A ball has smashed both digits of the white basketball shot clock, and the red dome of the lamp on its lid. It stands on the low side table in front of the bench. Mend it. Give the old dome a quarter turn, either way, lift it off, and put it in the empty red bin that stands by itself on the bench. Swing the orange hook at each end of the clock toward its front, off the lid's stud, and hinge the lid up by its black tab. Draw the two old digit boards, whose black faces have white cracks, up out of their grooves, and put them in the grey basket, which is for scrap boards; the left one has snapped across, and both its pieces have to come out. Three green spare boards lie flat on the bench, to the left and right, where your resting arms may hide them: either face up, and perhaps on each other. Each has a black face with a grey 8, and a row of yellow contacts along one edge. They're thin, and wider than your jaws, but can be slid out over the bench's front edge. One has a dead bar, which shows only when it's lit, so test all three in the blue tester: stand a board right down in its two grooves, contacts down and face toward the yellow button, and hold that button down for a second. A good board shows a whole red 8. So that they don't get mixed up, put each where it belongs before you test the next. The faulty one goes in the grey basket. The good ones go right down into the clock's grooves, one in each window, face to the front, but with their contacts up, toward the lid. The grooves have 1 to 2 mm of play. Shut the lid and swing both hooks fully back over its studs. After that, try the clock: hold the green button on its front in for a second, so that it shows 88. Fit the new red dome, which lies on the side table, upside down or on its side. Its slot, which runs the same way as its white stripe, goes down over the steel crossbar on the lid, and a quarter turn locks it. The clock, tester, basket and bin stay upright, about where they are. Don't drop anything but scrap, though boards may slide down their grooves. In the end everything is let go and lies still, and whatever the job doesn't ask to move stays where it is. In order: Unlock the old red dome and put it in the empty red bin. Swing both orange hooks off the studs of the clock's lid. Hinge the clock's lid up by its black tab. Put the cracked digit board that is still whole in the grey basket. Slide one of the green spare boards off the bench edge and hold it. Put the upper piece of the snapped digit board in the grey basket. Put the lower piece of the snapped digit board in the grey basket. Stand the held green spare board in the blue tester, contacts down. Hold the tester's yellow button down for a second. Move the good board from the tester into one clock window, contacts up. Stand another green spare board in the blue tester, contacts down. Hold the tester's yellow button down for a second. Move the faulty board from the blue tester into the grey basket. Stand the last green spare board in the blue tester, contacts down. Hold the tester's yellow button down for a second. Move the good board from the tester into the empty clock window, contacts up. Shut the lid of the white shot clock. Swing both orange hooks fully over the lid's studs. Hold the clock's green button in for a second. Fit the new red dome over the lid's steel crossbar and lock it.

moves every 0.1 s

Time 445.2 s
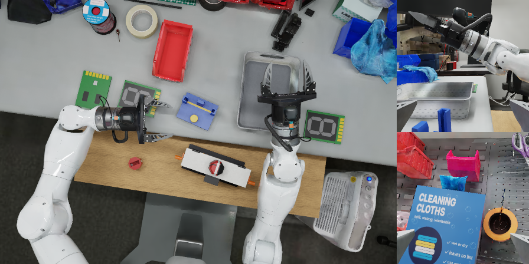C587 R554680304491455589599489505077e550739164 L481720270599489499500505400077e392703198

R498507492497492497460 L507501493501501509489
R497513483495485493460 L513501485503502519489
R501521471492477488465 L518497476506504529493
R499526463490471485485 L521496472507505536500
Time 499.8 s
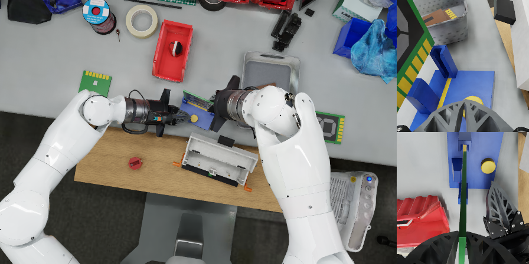C587 R504704281454586521459500409004e550629189 L492738275582557500485521403000e401661211

L507507497474490501500
L506506497483494501500
L504504498492497501500
L503501498
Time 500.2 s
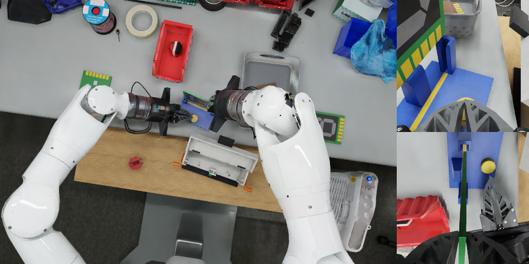C587 R504704281454586521459500409004e550629189 L493739275582558495494500400000e405663213

L502500498
L503500498
L503500498
L503500498
L502500498
hold
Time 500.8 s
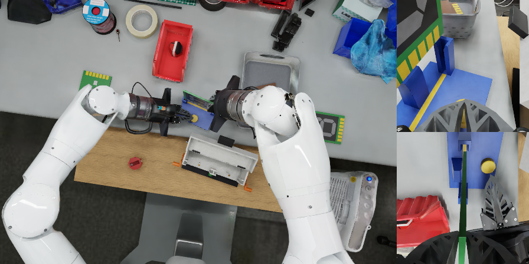C587 R504704281454586521459500409004e550629189 L494739274582558495494500400000e405663213

hold
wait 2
R501503500
R501506500
R501509499
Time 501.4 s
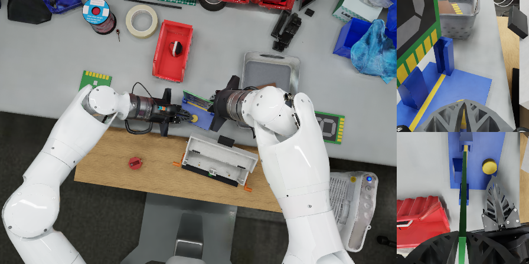C587 R504705281454586521460501409004e550629190 L494739274582558495494500400000e405663213

R501509498
R501508498
R500508499
R500508499
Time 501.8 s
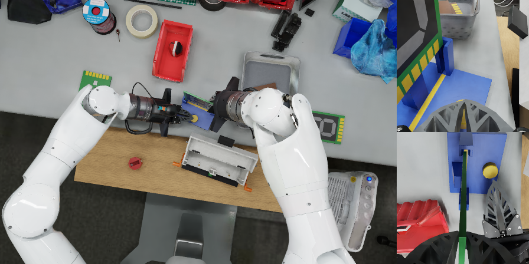C587 R504708281454587521460501409004e551630190 L494739274582558495494500400000e405663213

R500508499
R500505499
R500502499
hold
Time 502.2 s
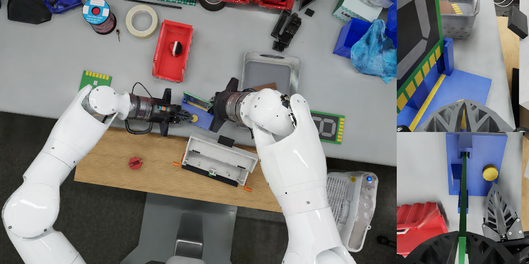C587 R504710281454586521460500409004e551630191 L494739274582558495494500400000e405663213

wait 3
R500513500
R500526499499500499496
R500528499
R499521500
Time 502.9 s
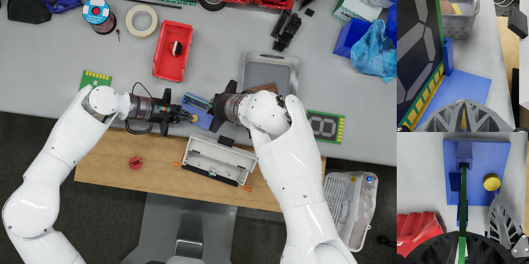C587 R504717281455587520459500409004e551632192 L494739274582558495494500400000e405663213

R499510501500499499518
R500504500500499499518
R500501500500500500514
hold
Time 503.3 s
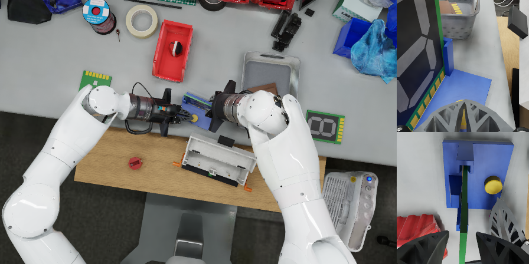C587 R504719282455587520460500408021e551633193 L494739274582558495494500400000e405663214

hold
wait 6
L501505500
L501510501
L501513500
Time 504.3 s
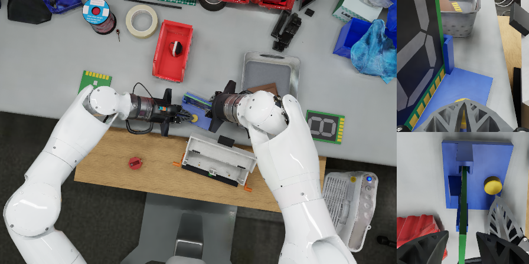C587 R504719281455587520460500408022e551633193 L494741274582557495494500400000e405664214

L500512500
L500511500
L499511500
L499508500
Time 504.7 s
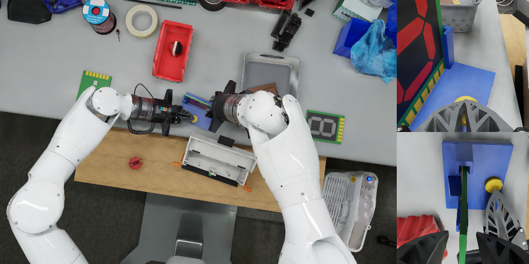C587 R504719281455587520460500408022e551633193 L495744274582557495493501400000e406665215

L499506499
L498506499
L498506499
L498506499
L498506499
L498505499
L498505499
L498506499
L498506499
L498505499
L498505499
L498506499
L498506499
L498505498
L498505498
L498506498
L497506498
L497505498
L497505498
L498506498
R501501500 L497497498
R502503499500500501500 L497487498
R502502499500500501478 L493480499
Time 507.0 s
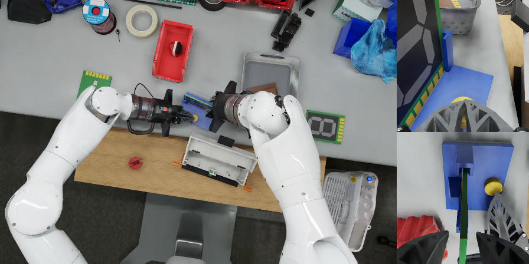C587 R505720281454587520460500409016e552633193 L494741274582558495494500400000e405664214

R501501500500500500478 L490477501
R499500500500500500491 L484477503
L480478503
L477478503
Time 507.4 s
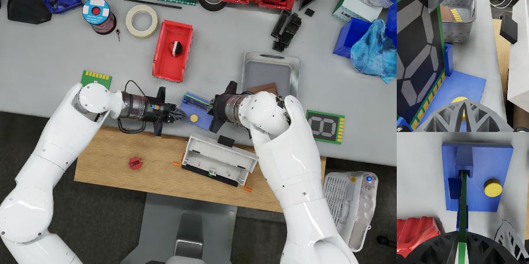C587 R505720281454587520459500409004e552633193 L489733274582558494493500400000e402661212

L477478504
R499494501 L486485504
R499488502 L494494503
R499480502 L498499500
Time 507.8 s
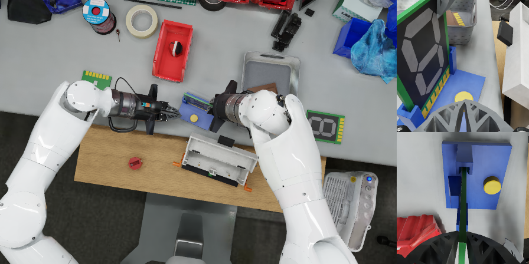C587 R505718281454587519459499409004e551633192 L485729275582557495494500400000e400659210

R499476502 L498499500
R499476502 L498499500
R500480502 L498499500
R500484501
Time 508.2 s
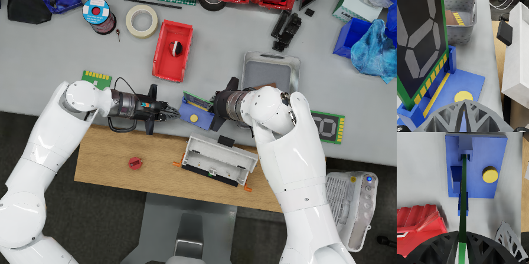C587 R505710282454587520459499409004e551631191 L484729275582557495494500400000e400659210

R499490501
R499491501
R499490501
R500489501
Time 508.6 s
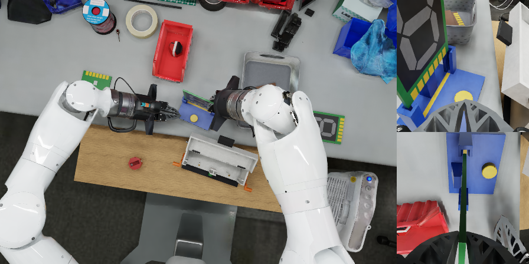C587 R505707282454587520459499409004e550630191 L484729275582557495494500400000e400659210

R500490501
R500490500
R500491501
R500494501
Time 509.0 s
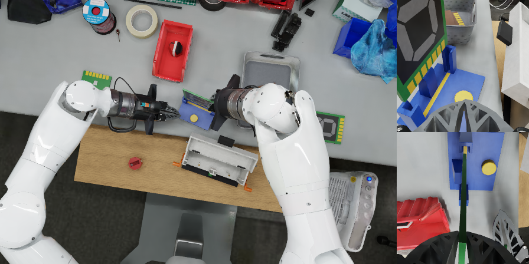C587 R505704282454587520459499409004e550630190 L484729275582557495494500400000e400659210

R499497501
R499498500
R500498500
R500498500
R500498500
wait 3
R506492486504499512496
R513485473508497524496
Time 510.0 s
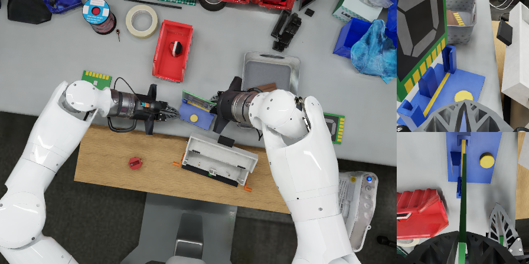C587 R506702279445580523461500408004e558629186 L484729275582558495494500400000e399659209

R518486457509496533496 L500491490499500493530
R511491448510494538496 L499482479498501486530
R509498441509493539496 L497470466497502476522
R508501439509493539496 L496464457496502470505
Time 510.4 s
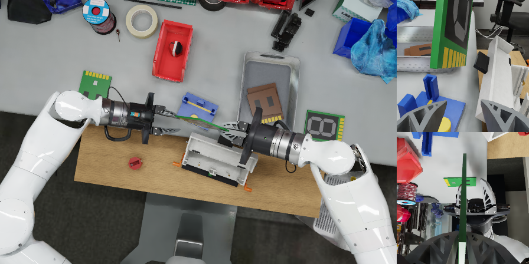C587 R511696260411536526471498404004e588638169 L485719265593536491490500400029e392663204

R508503437509492539496e553563469 L492463453495501469500
R509503438509492539496e540567477 L492462453495502469500
R508503448507493535496 L493462455495502469500
R507504457506494530496 L494465456495502470500
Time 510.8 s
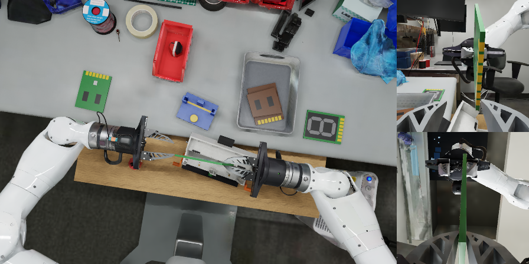C587 R515695236403483516484500401004e603661162 L482702246599492486486501401029e382671195

R504505477503497517496 L495476467496501479500
R501507493499500505496e504517496 L497486478497501486500
Re503508495 L499492490499500493500
L500498496e498506497
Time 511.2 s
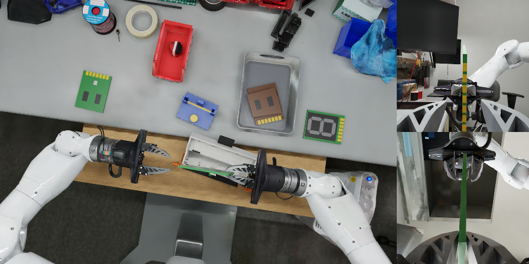C587 R516696233404474515485500401004e604668161 L481697238596475485485500401029e379675191

Le498505498
hold
hold
hold
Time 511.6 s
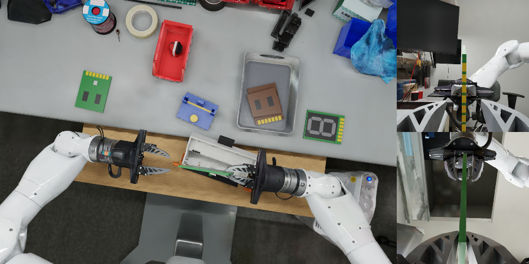C587 R515696233405474515485500401004e604668161 L481697238596475486485500401029e378675191

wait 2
L511496498
L522491496499501500500
L525489494500502500489
L524491495501501500489
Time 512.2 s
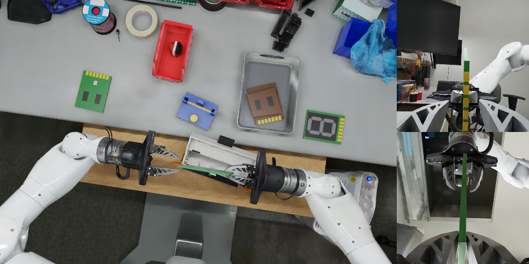C587 R515696233405474515485500401004e604668161 L489694237596474486486499401023e379675192

Re502507496 L518494496501501500493
Re503508495 L513496496
R501499501 L507498498500501500481
L503498498500501500481
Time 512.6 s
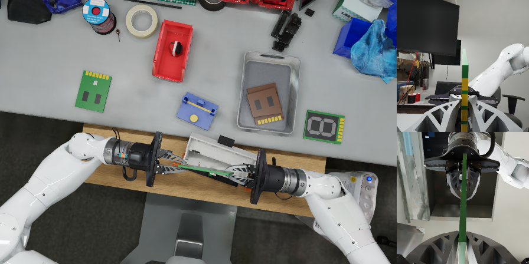C587 R515696233405474515485499401004e604669160 L493693236596474486485499401006e380674193

L501499499500500500492
hold
hold
hold
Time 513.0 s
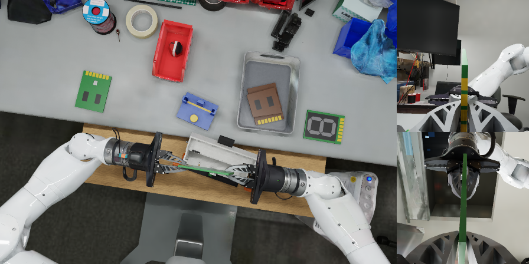C587 R515696233405474515485500401004e605670160 L493693236596474486485499401004e380674193

hold
hold
R500501500500500500524
R500500500500500500524
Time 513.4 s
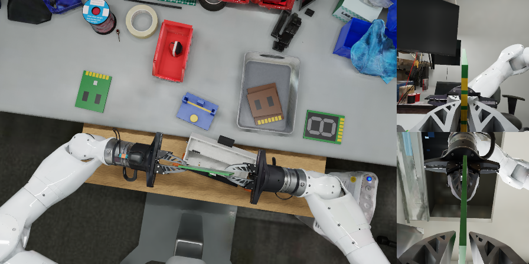C587 R515697233405474515485500401018e605670160 L493693236596474486485499401004e380674193

R500499500500500500517
hold
hold
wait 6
R518505498
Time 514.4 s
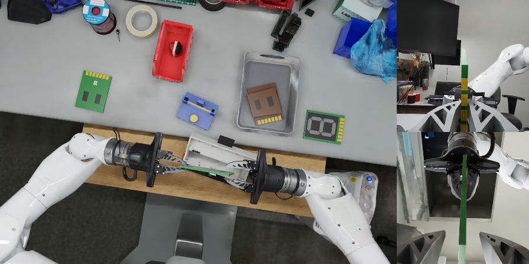C587 R516696232405474514485500401027e605670159 L493693236596474486485499401004e380674193

R535510495
R549519508492509494533 L501504499503501510496
R552523520485517489533 L503509499505501520496
R555521527482523486520e510508440 L503507499509501528496
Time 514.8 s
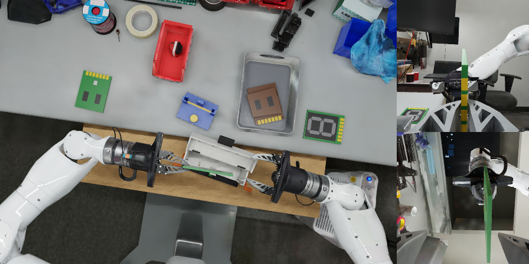C587 R535705237406488532469487406058e608672147 L494698235598496483483498401004e379670191

R554520529480525485500e506515437 L503507498511502534496
R556516531480526485500 L503503498513503536496
R554515530481526484500 L504501498513504535496
R554515530481525484500 L507502496512505535496
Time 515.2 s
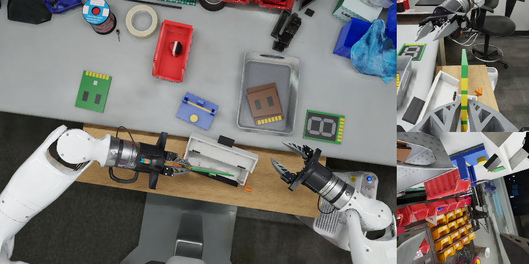C587 R558716249426525563433472432060e608677128 L494703235586548483480501402004e381658190

R553514529481525484500 L508505495512506537496
R554516529480525484500 L509508494512506538496
R552517528480524484500 L509511495511506538496e553451524
R552518529479524483500 L510517495511506538496e565453523
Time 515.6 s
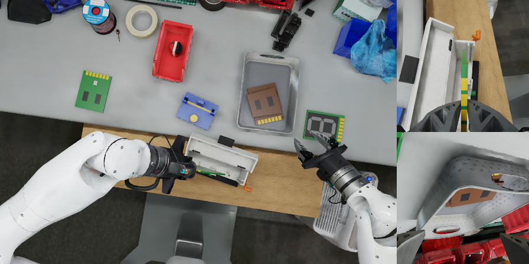C587 R581725261462559571408475471060e608674132 L496707234548587489474502403004e398640197

R553519530479524483500 L512521494510506538496
R553520529479524483500 L512527492509505536496
R554522528478524483500 L512531492509505534496
R541517521483517487500 L507531493505504521496
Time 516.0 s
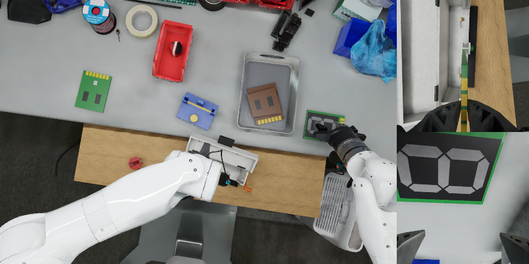C587 R601733272499583556401493509060e606663152 L500717232504600499469500405004e426626202

R529513515489512491500 L504527496502503508496e529494500
R516509506495506496500 L499517499e509497498
R506504501 L497506499
R502502499
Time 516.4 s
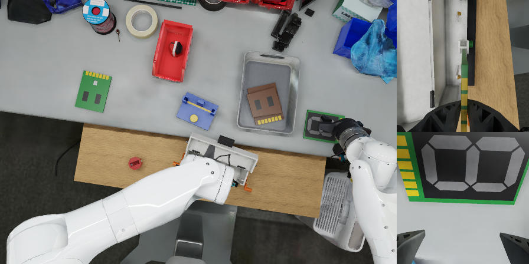C587 R607735274508586550401500516060e603660161 L501722232501600500467500405004e432625202

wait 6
L499501501
L498503502
L498506501
L498508500e505496496
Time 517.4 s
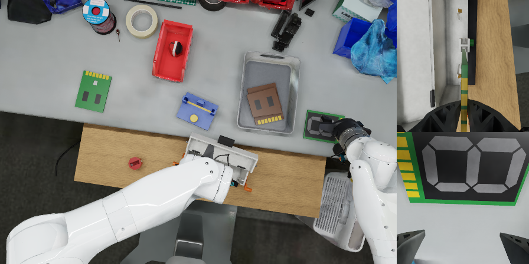C587 R607736274508586550401500516060e603660161 L500724232501600500467500405004e432625202

L499508500e507494495
L499506501
L500507500
L500508499
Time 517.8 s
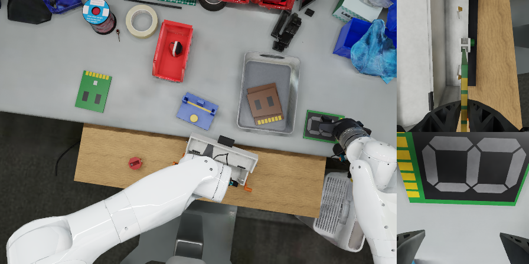C587 R607736274508586550401500516060e603660161 L500727232501600500467500405004e434624201

L500506499
L500503500e504497497
Le504496497
hold
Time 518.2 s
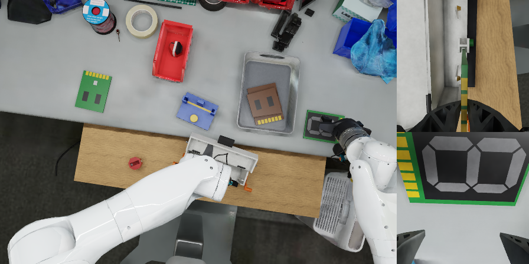C587 R607736274508586550401500516060e603660161 L500728232500600500467500405004e435624201

hold
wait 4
R503513512 L500513499
R505527525 L500527498
R505533520 L499536498
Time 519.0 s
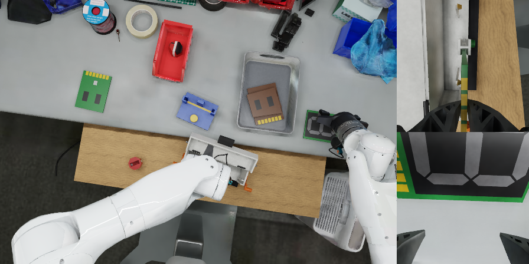C587 R608742280507586550401499516060e601661167 L500734232501600500467500405005e435626203

R505531510 L499537498
R503521503 L499536498e509510509
R501513499 L499536498e510510508
R500507499 L499528498501500501496
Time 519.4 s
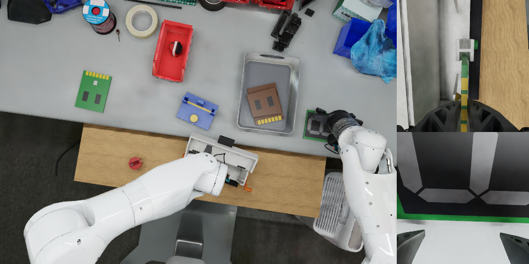C587 R609749282508587549401500516060e599663170 L500747232500600500468501405004e438630207

R500506499 L500522499
R499504495e500495498 L501512499500501500518
R498502491e502494493 L500505499500500500518
R497500484499498500500 L500501500500500500514
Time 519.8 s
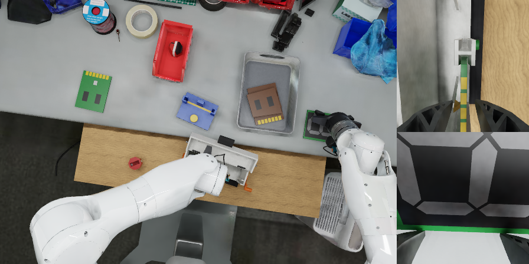C587 R608750280508586550401500516060e600662168 L500751232500600501468501405020e439632209

R495500479500496500500 Le505495496
R494500476500495500500 Le506494496
R492500475500494501500
R493500476500495501500
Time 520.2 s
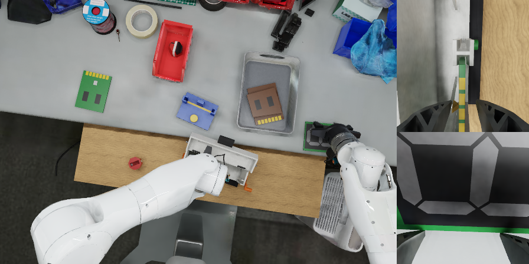C587 R607750270505586550400500509060e604663160 L500752232500600501468501405021e440631208

R495500478500496501500
R495500482
R497500485
R498500491
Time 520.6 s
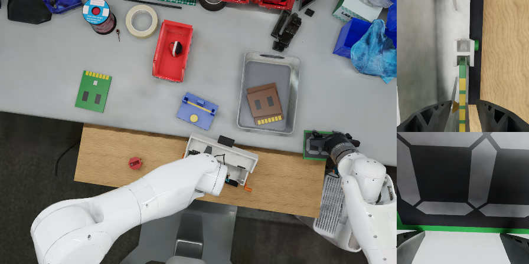C587 R605750264503586550400499506060e606664153 L500752232500600501467501405021e441631208

R499500497
R500493503
R500486506
R500483505505505507462
